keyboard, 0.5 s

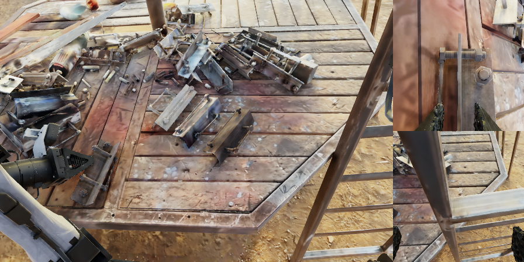R 317 255 330, 8 56 83, 99 2 -11, 94. L -297 527 369, 61 56 56, 73 -67 -13, 28. Camera 561, -5 76 65, 100 7 0

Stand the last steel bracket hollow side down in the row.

L> x28
